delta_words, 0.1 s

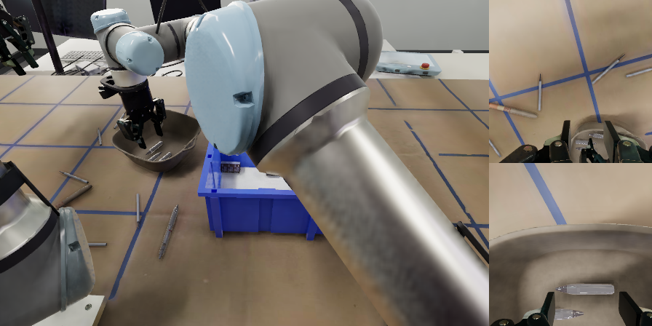R -269 467 625, 5 100 -3, 51 0 86, 63. L -508 254 626, 23 97 -2, 31 -6 95, 34. Camera 508, -1 67 74, 100 2 0

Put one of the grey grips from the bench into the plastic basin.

R left 1 up 18 tipaway 0 close 36 L tipaway 0 close 1
